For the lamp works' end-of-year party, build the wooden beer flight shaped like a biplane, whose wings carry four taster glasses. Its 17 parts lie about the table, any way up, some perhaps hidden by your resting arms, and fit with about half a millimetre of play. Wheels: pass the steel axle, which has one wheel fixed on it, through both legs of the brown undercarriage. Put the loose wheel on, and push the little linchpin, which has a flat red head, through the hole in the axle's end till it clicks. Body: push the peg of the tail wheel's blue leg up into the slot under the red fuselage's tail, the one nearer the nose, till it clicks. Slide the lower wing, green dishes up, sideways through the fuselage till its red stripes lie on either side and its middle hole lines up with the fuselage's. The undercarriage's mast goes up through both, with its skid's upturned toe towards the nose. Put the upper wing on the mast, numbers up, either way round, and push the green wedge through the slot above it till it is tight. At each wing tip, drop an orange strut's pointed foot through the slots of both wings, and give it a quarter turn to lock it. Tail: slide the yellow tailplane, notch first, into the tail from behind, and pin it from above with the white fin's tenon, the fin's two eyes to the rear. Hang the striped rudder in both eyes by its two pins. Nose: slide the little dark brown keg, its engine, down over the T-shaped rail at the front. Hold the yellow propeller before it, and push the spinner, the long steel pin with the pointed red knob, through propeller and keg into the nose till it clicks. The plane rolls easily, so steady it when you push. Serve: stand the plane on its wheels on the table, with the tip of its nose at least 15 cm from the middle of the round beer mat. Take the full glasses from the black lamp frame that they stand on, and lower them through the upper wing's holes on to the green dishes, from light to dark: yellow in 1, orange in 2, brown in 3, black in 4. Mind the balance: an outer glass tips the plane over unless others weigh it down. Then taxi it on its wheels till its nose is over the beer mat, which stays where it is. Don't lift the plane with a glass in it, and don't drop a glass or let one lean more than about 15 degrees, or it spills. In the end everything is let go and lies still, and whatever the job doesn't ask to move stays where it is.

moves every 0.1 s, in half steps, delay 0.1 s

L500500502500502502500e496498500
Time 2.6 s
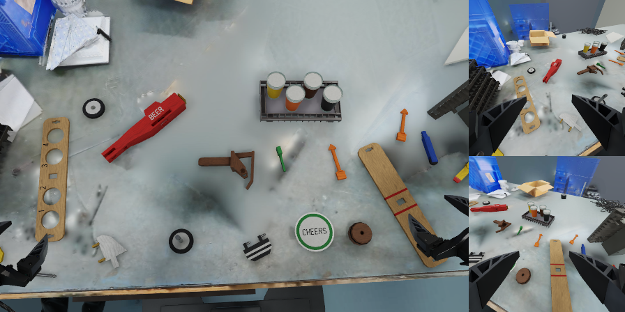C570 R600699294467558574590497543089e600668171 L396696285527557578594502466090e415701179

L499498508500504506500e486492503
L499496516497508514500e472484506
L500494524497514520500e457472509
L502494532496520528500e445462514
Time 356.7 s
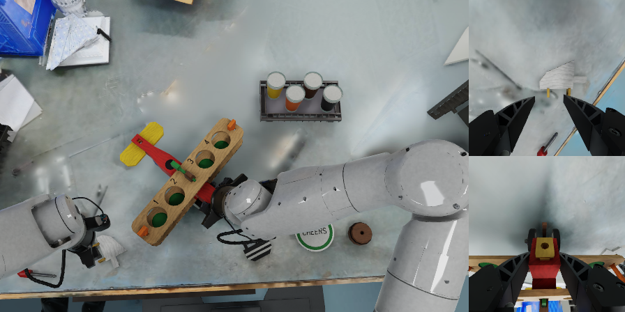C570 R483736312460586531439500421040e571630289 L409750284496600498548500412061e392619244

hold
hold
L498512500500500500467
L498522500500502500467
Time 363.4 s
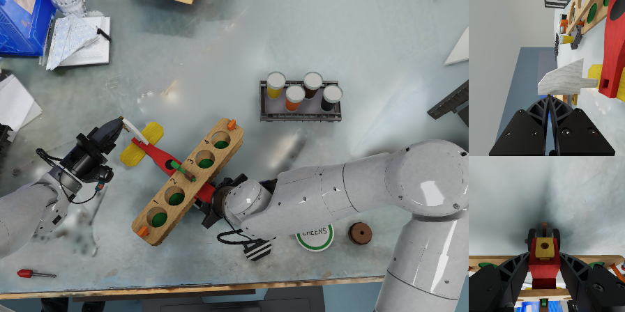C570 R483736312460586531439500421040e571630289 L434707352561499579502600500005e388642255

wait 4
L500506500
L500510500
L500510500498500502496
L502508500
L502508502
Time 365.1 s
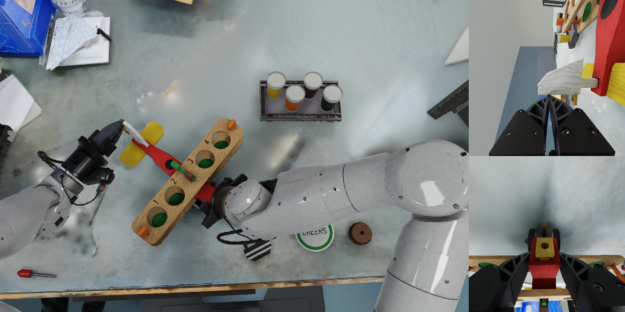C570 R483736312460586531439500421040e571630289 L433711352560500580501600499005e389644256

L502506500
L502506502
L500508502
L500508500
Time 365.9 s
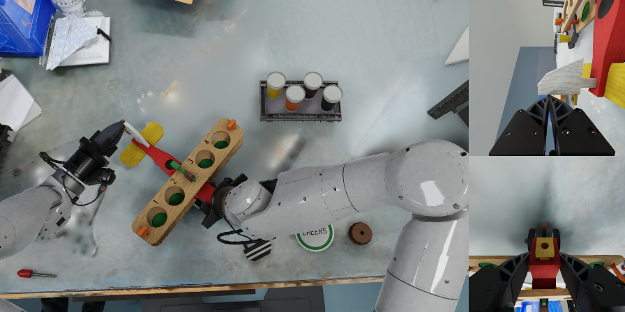C570 R483736312460586531439500421040e571630289 L434712352560499580501600500005e389645257

L500506500
L500506500
L500504500
L500504500
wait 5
L500506498
L500510498
L500510498
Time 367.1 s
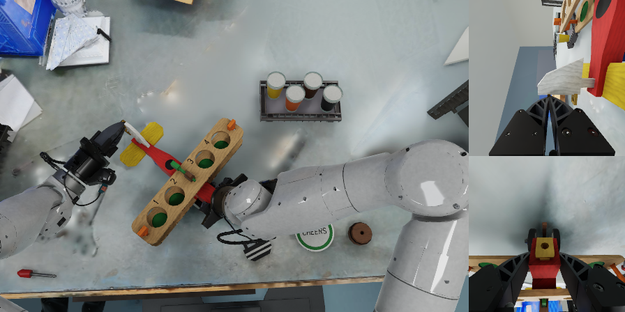C570 R483736312460586531439500421040e571630289 L434713352560500580501600499005e390646258

L500510500
L500510500
L500508498
L500506498
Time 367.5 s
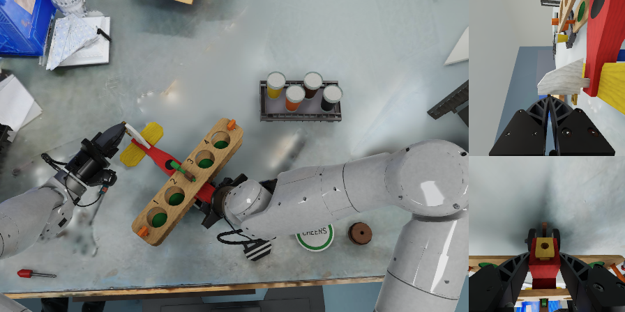C570 R483736312460586531439500421040e571630289 L434715352560500580501600499005e390647259

L500508500
L502508500
L502508498
L500506498
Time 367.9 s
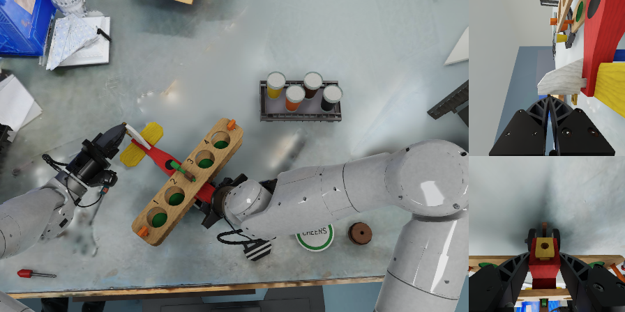C570 R483736312460586531439500421040e571630289 L434716352560500580501600499005e390647259

L500506500
L502506500
L502504498
L500504498
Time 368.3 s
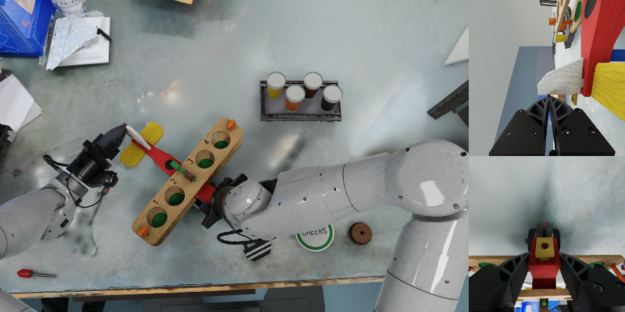C570 R483736312460586531439500421040e571630289 L434717352560500580501600499005e390648260

L500504500
L502506500
L502506498
hold
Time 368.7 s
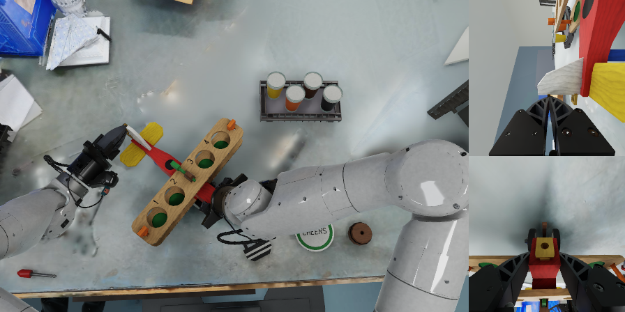C570 R483736312460586531439500421040e571630289 L434718352560500580501600499005e391649260

hold
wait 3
L500502500500500500514
L500502500500500500513
L500500500500500500510
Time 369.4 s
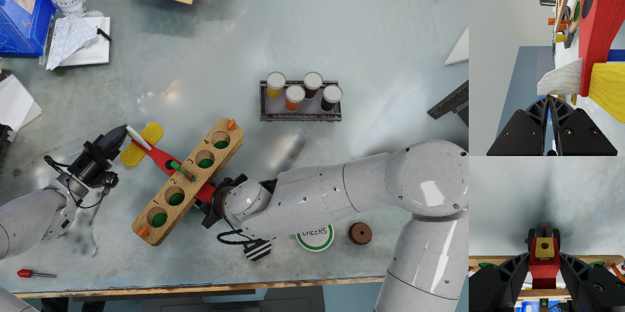C570 R483736312460586531439500421040e571630289 L434719352560500580501600499015e391649260

L500494502
L500494502
L500494502
L494494494
L489494487
L485496487
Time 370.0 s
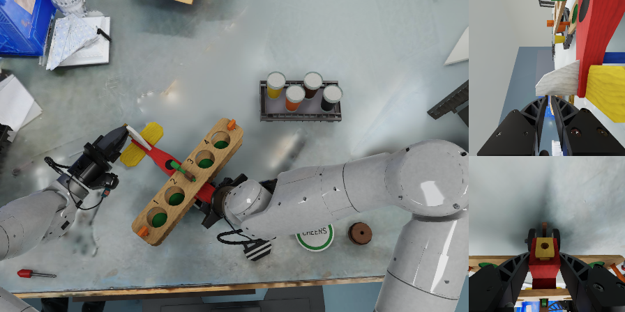C570 R483736312460586531439500421040e571630289 L433719350561501580501600499016e390649260

L487496487
L487496487
L487496487
L489494491
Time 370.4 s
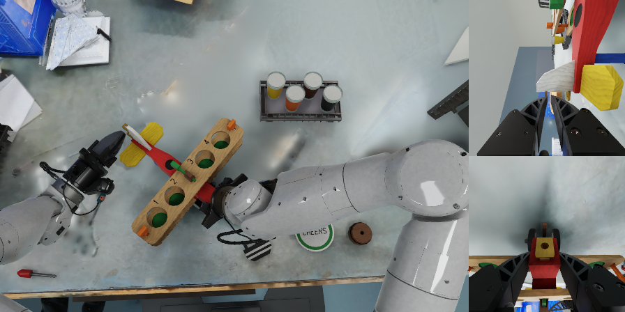C570 R483736312460586531439500421040e571630289 L431719347560501580500600499016e389648257

L490494493
L491494491
L491496491
L493496491
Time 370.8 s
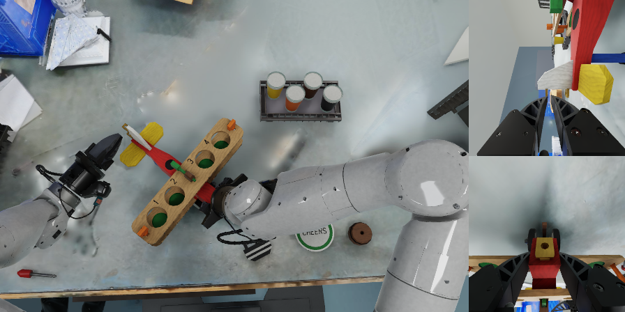C570 R483736312460586531439500421040e571630289 L429719346560501580500600499016e388648256

L492496493
L494496496
L494496496500500500540
L494496496500500500540
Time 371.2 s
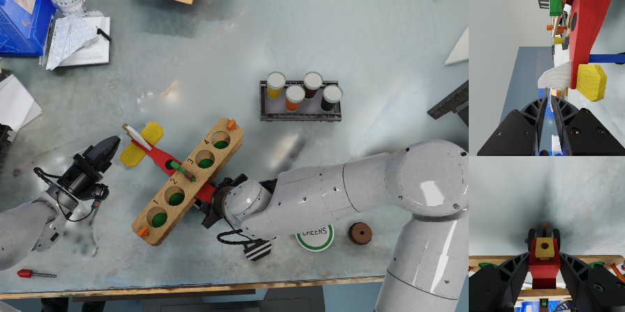C570 R483736312460586531439500421040e571630289 L429718344560501580500600499030e387648255

L492496495500500498530
L494496496500500498511
L494498496
L494496496
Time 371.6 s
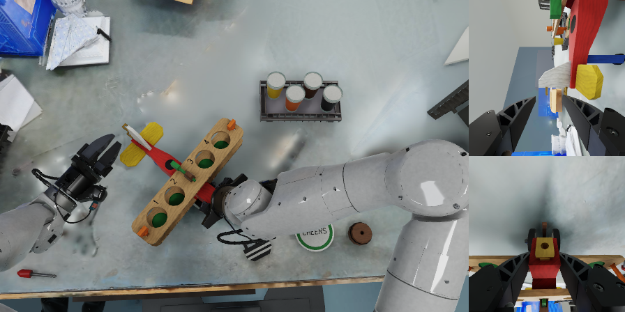C570 R483736312460586531439500421040e571630289 L428719343561501580500600499058e387648254

L496496498
L496496498
L494496498
L494496498
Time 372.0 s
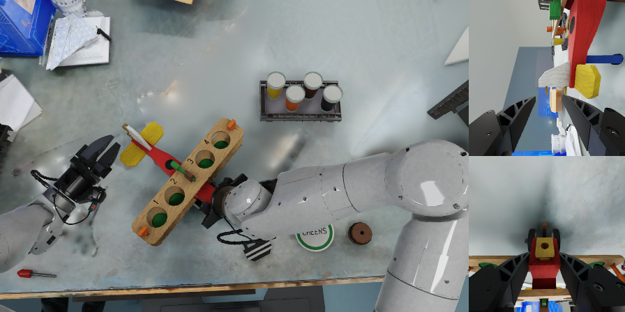C570 R483736312460586531439500421040e571630289 L427719343561501580500600499058e387648253

L494496498
L494496496
L494496496
L494496496
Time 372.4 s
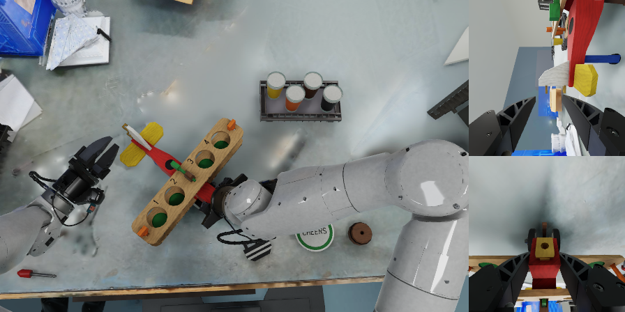C570 R483736312460586531439500421040e571630289 L426719342561501580500600499058e386648253

L496496498
L498496500
L500496500
L500496500
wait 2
R500500500500500500514
R500500500500500500513
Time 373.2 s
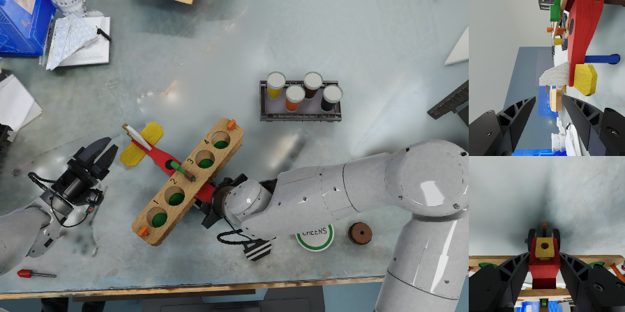C570 R483736312460586531439500421041e571630289 L426718341560500580501600499058e386648252

R500500500500500500511
R496496502
R496496502
R496496502
R496496502
R502486498
R506476494
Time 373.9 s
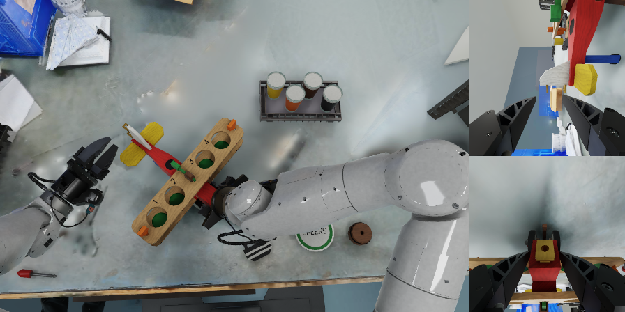C570 R484737311460587530439500421052e571629289 L426718341560500580501600499058e386648252

R504478498
R504478498
R508474495
R504480498
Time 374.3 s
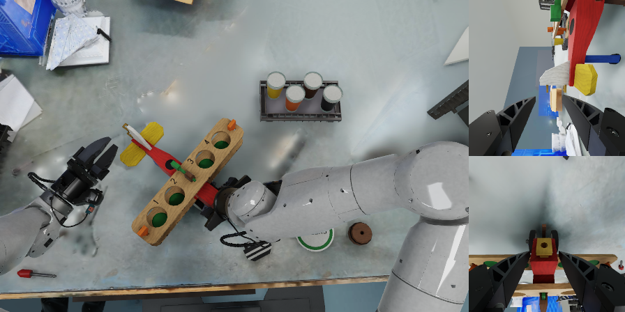C570 R486733310460587530438500421052e573627287 L426718341560500580501600499058e386648252

R504478498
R508474495
R504478498
R502484500500500500508
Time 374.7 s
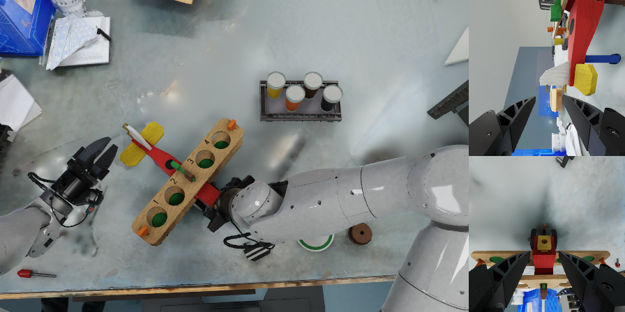C570 R487729309460587531438500421052e576625285 L426718341560500580501600499058e386648252

R504482498500500500508
R504476496502500502505
R504478494
R502484498
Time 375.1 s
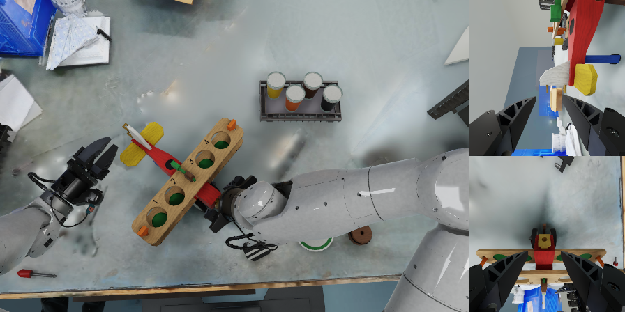C570 R489726307460587530438499421060e578623284 L426718341560500580501600499058e386648252

R498492502
R498494504
R498494502
R498496502
R498496504
R498496504
R498496502
R498494504
R498496504
R498496504
R498496504
R498494504
R500496502502496500500e502496498
R508498501504488496500e507494492
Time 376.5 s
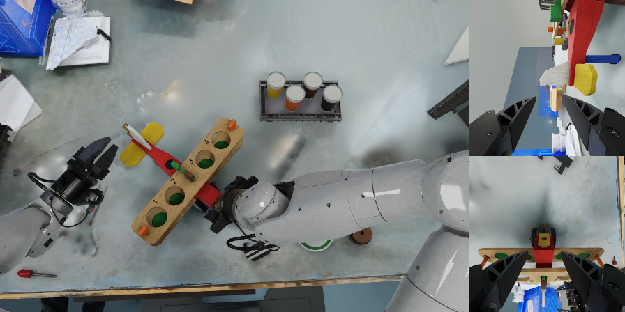C570 R488726307460586530439500420060e579622283 L426718341560500580501600499058e386648252

R524502500505480492500e515490487
R538508495505472490500e523486480
R555512490507468486500e528484476
R571518485505466480500e532484472
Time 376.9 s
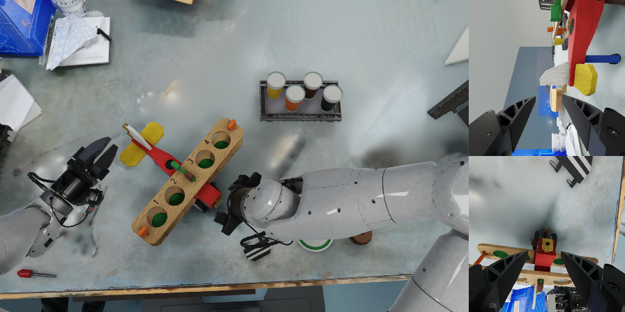C570 R495727306461588526457507410060e583620280 L426718341560500580501600499058e386648252

R581520482504466476500e532486470
R585522482502470476500e530486470
R586520480500474476500e528488472
R579518483500480478500e526492476
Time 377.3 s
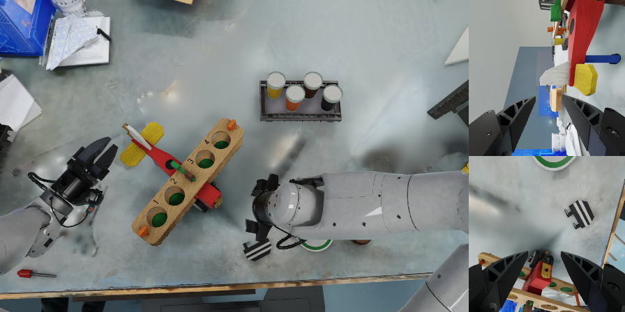C570 R512732302471594519482514403060e588618275 L426718341560500580501600499058e386648252

R563512488499486482500e519494481
R539506491499492490500e513496487
R514502497e506498494
R504500498
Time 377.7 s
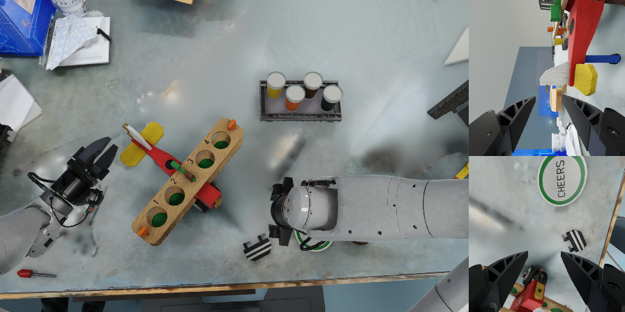C570 R521734300478596517490515402060e591617272 L426718341560500580501600499058e386648252

hold
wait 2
R506500500500500498500e502498498
R520506499500496494500e504500496
R540512497499492490500e511500491
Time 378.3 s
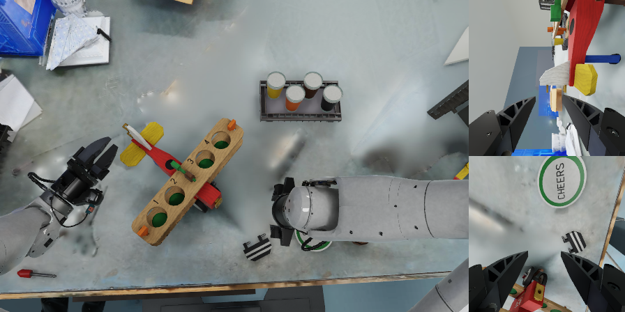C570 R523734300480596517492516402060e592617271 L426718341560500580501600499058e386648252

R561518494497490486500e515500485
R579522493497490482500e519500481
R593524490496490478500e523500480
R603524487496490476500e524502478
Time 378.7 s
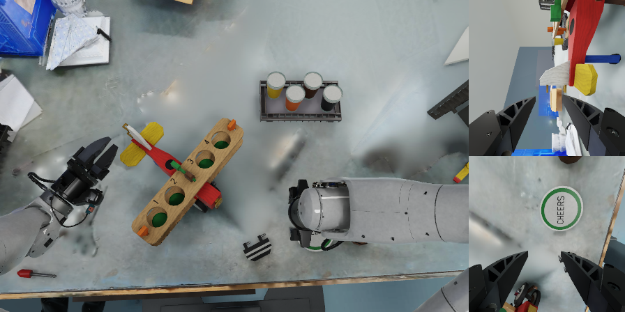C570 R538738298491599513503513401060e595617268 L426718341560500580501600499058e386648252

R609522484494490474500e526502476
R612520478492490473500e526504476
R610516478492492473500e524504476
R604514477492494473500e522504477
